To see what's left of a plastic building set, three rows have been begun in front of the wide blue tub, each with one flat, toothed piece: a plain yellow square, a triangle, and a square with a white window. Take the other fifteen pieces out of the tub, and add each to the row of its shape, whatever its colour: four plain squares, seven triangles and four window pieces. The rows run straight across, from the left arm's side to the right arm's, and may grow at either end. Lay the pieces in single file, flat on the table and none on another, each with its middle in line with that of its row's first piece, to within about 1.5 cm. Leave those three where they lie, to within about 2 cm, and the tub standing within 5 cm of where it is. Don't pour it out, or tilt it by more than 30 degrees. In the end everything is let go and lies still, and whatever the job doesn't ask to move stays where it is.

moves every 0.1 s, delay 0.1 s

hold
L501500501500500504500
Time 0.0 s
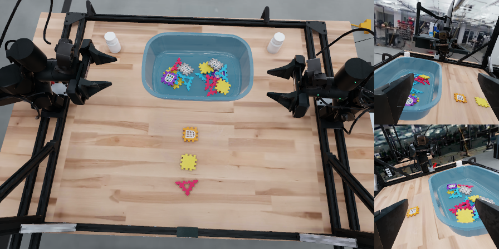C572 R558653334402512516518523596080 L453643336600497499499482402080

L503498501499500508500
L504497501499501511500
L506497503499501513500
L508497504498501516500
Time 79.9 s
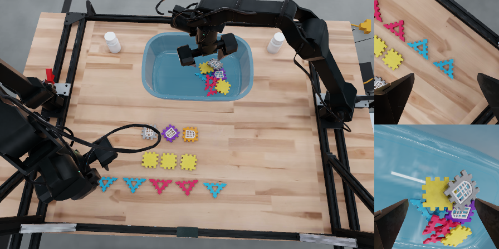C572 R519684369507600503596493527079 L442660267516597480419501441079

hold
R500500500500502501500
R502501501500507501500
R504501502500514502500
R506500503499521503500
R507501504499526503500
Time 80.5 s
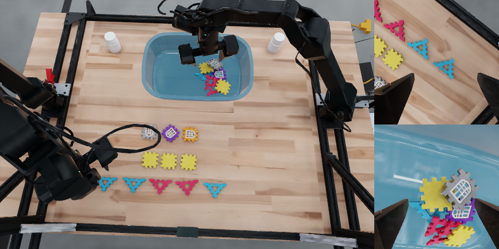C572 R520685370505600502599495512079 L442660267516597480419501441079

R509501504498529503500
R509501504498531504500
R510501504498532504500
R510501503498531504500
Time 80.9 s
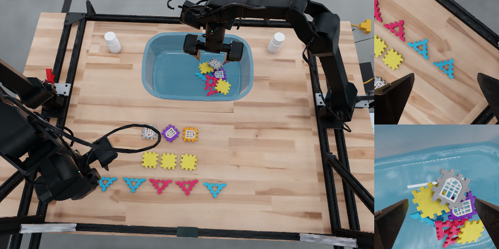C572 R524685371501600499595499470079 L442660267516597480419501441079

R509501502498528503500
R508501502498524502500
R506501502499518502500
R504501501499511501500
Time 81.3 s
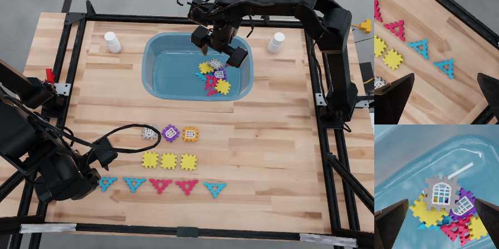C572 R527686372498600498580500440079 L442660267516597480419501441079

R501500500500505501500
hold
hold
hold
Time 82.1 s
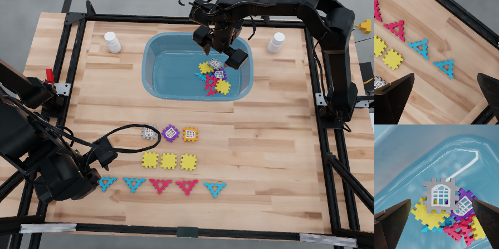C572 R526686372500600502577501436062 L442660267516597480419501441079

R499514500
R500511501
R500507500
R500503500500500500476
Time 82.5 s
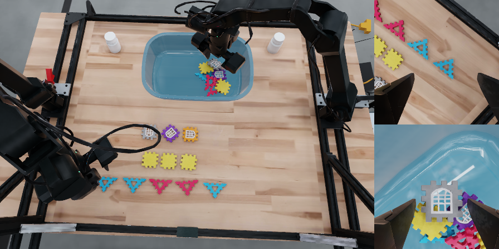C572 R527690372503600503576500436061 L442660267516597480419501441079

R500501500500500500476
R499499500500500501486
R500500500500500500494
R500501500500500500494
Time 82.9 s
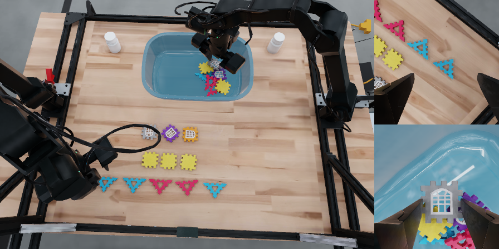C572 R527690372502600503576500436044 L442660267516597480419501441079

R500500500500500500494
R501482500500500500504
R500464500
R500451489
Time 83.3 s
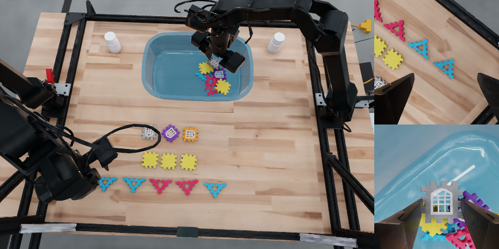C572 R526684372502600504576501436044 L442660267516597480419501441079

R499448477
R498455462
R498463454
R497468450
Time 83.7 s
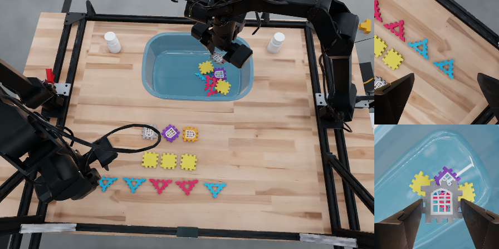C572 R526666359503600504577500436044 L442660267516597480419501441079

R496467450
R498479470
R500493490
R500501502
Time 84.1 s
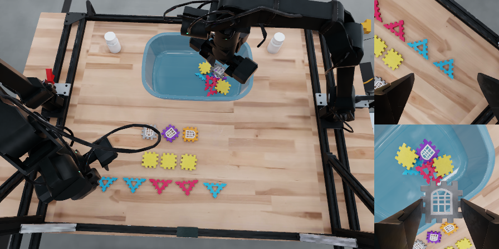C572 R525657346502600504576501436044 L442660267516597480419501441079

hold
hold
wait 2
R499500487503495500500
R498500474506491500500
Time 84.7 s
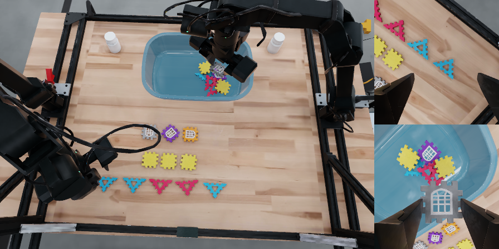C572 R525657345503600505578501437044 L442660267516597480419501441079

R497500467507489501500
R497500468507490501500
R498502469507490500500
R498505469507490500500
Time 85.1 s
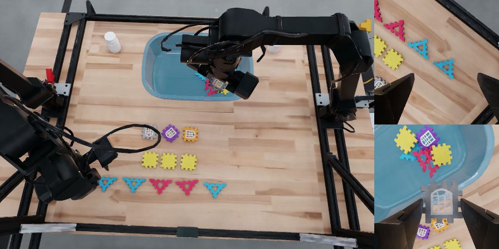C572 R524658332501599516587507451044 L442660267516597480419501441079

R498511470507489499500
R497515472507489499500
R497519476507489498500
R498523478507490498500
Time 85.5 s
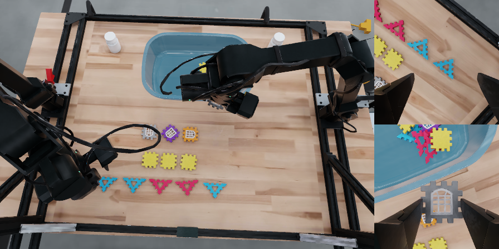C572 R523663321499597525593510465044 L442660267516597480419501441079

R498525480507490497500
R498527481507490496500
R498527482507489495500
R499527483507489495500
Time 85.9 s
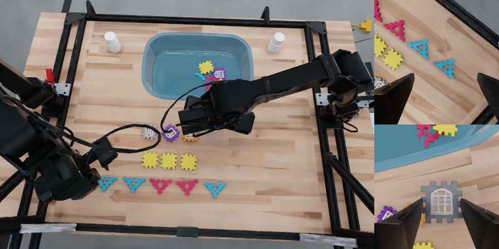C572 R522674313500594534598507480044 L442660267516597480419501441079

R499527483507489495500
R498528484507489495500
R498530487505493495500
R499530490502498496500
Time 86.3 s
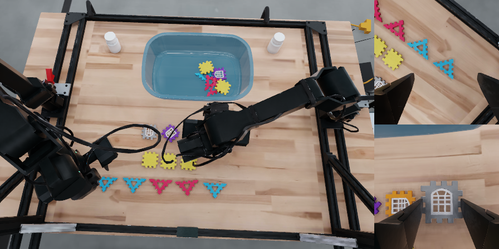C572 R522686307501591542600501495044 L442660267516597480419501441079

R499522495
R499514498
R499506500500500501517
R500502500500500500517
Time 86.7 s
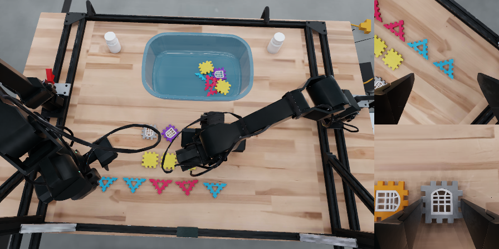C572 R522693306502591542600500495048 L442660267516597480419501441079

R501482500499499500512
R500464500
R500452511494495499520
R499448522489491498520
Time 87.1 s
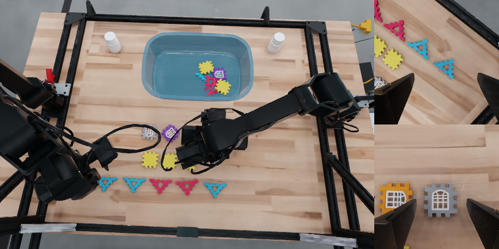C572 R522681307502592540600499497067 L442660267516597480419501441079

R498455537486489497513
R497463544487489497500
R498467549487490497500
R498466548487489497500
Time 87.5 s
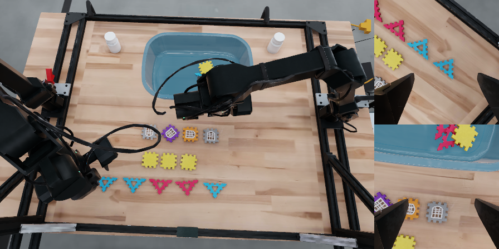C572 R520665324501598521599496512079 L442660267516597480419501441079

R499479528492494499500
R500493509497498500500
R499500498
hold
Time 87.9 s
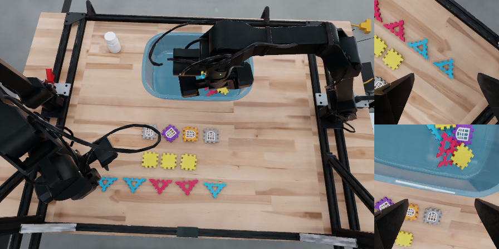C572 R520660330502599514598496518079 L442660267516597480419501441079

hold
hold
hold
R498505508500499499500
R491519528498497496500
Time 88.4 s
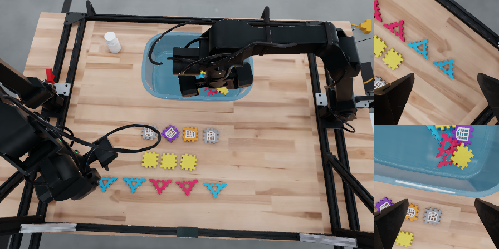C572 R520660331502599514598495518079 L442660267516597480419501441079

R487536555496496493500
R489549575494495492500
R497553579492494493500
R504548570493495495500
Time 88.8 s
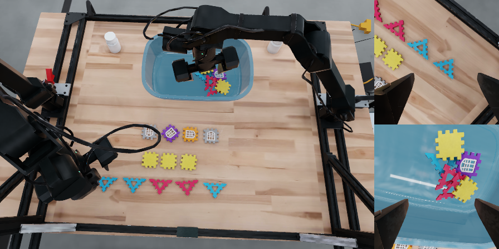C572 R517678358512599506596487525079 L442660267516597480419501441079

R506533546495497497500
R502513518
R499502503
hold
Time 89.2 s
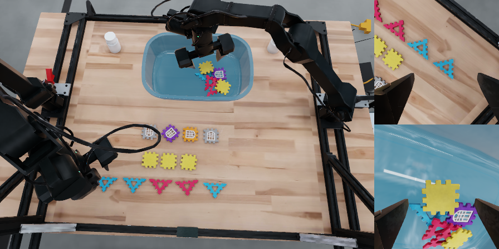C572 R518686369513599501595487529079 L442660267516597480419501441079

hold
hold
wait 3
R502509499500500500481
R504518499499500499481
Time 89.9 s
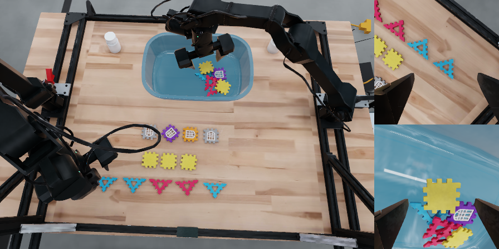C572 R519687369514599501595486529073 L442660267516597480419501441079

R503515499499500499488
R501506500
R500502500500500500476
R500501500500500500476
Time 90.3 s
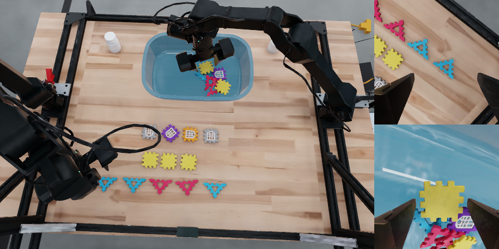C572 R519691369514599500595486528052 L442660267516597480419501441079

R500501500500500500485
R500500500500500500494
R500500500500500500494
R500500500500500500494
R501482499500500501504
R500464500501500503500
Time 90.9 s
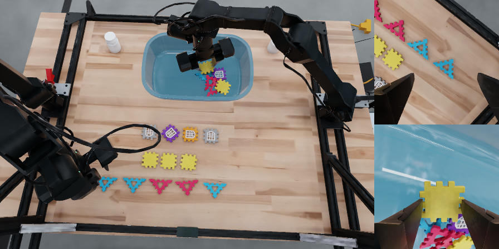C572 R519690369514599501595487528044 L442660267516597480419501441079

R499451489501500506500
R500448477502500508500
R499456462502499509500
R499463454502500510500
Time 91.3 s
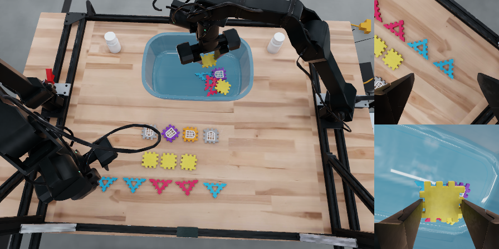C572 R519670361505600503596495529044 L442660267516597480419501441079

R500468451501500510500
R500467450501500510500
R499480470501500506500
R500493491
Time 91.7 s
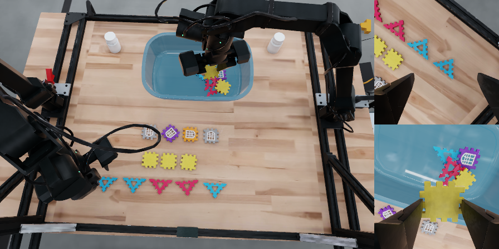C572 R519658342492600505596506529044 L442660267516597480419501441079

R501501502
hold
hold
hold
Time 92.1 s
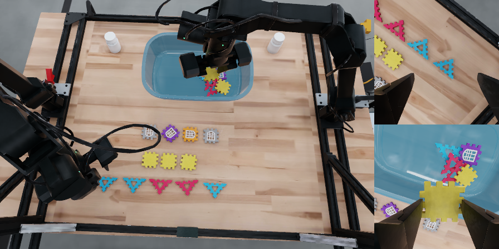C572 R519659343493600505596506529044 L442660267516597480419501441079

hold
R500500486500492500500
R500501471501484499500
R500501463501480499500
R500501464501480499500
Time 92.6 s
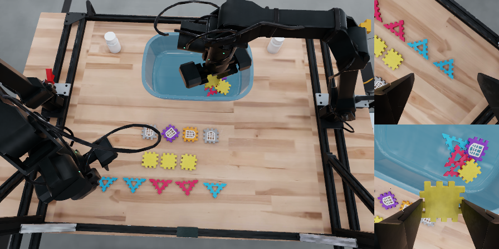C572 R519659334493600504589505545044 L442660267516597480419501441079

R500504465501481500500
R500506465501480500500
R500510466501480500500
R500512467501480500500
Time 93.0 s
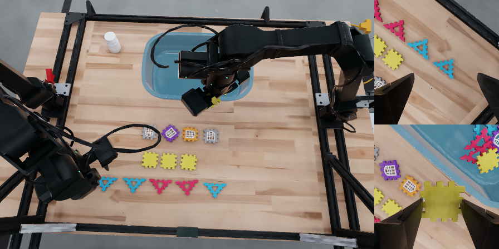C572 R519661320492600503574504568044 L442660267516597480419501441079

R500516468501481499500
R499518469501481499500
R499520470501480500500
R500522471501480500500
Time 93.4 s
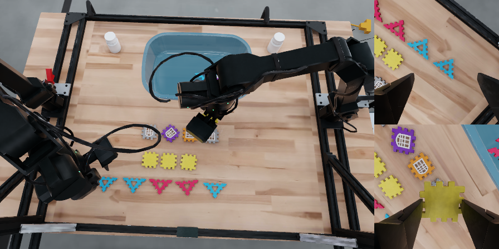C572 R519668308491600502553503585044 L442660267516597480419501441079

R500522471501480499500
R500521471501480499500
R500521471501480500500
R499521471501481500500
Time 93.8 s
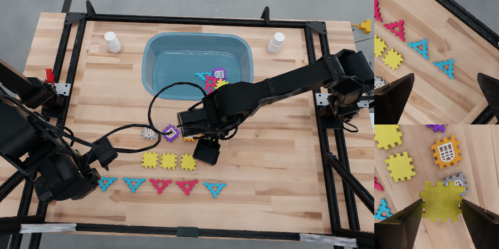C572 R519676296492600500527502596044 L442660267516597480419501441079

R500522472501481500500
R500523473501480500500
R500527478501488500500
R499531482500496500500
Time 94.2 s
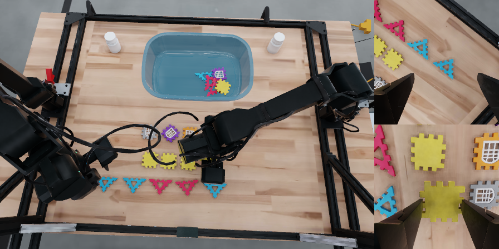C572 R519686286492600499502501600044 L442660267516597480419501441079

R500524491
R500515498
R499506501500500500517
R500502501500500499517
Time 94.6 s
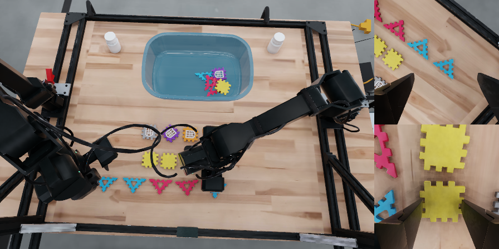C572 R519693283492600499503501600048 L442660267516597480419501441079

R500482500500501500512
R500465500500502500500
R501452512499505501521
R505449523498506500521
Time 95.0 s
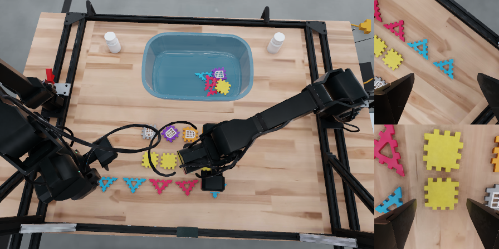C572 R519681285492600499506501600067 L442660267516597480419501441079

R506456537498507500513
R507463545498507500500
R508468549498507500500
R509467549498506500500
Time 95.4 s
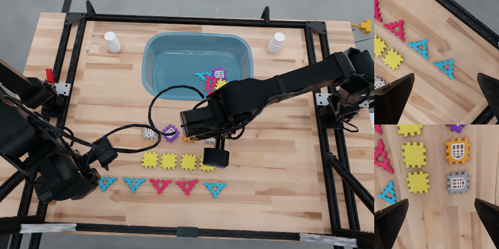C572 R521665302491600497517504599079 L442660267516597480419501441079

R509468549498506500500
R508467549498506501500
R508467549499507501500
R508466549499507501500
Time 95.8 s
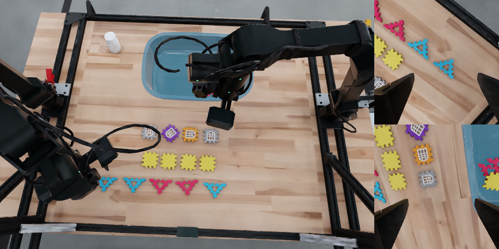C572 R525652321490599495525507597079 L442660267516597480419501441079

R505480529499504500500
R502493509
hold
hold
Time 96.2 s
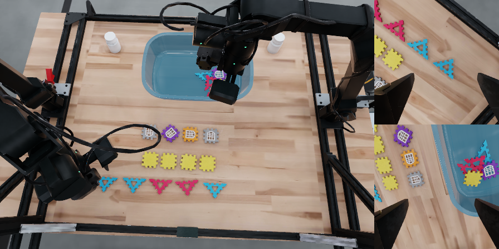C572 R526646328490599495528508596079 L442660267516597480419501441079

hold
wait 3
R498510507500501499500
R495537527501502496500
R497568546501504491500
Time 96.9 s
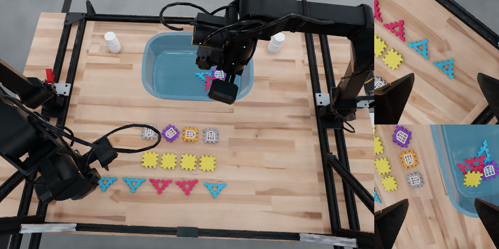C572 R525652332492600495530508595079 L442660267516597480419501441079

R506585555500505489500
R516580550500505490500
R516555533500503493500
R508523513500501497500
